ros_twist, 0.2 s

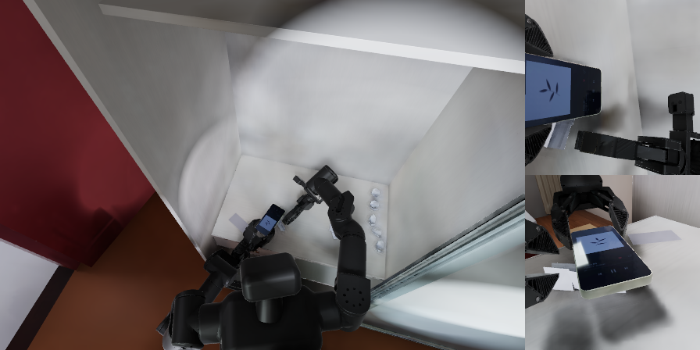R 445 -126 53, -41 71 -57, 29 -50 -82, 23. L 439 -27 44, 71 -58 -40, -63 -77 0, 78. Camera -87 10 1345, 53 -3 -85, -8 -100 -2

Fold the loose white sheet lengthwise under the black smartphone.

right_twist: {linear: {x: 0.010, y: -0.042, z: 0.065}, angular: {x: 0.00, y: 0.00, z: 0.00}}
right_gripper: {position: 0.024}
left_twist: {linear: {x: -0.038, y: -0.026, z: -0.017}, angular: {x: 0.00, y: 0.00, z: 0.00}}
left_gripper: {position: 0.038}
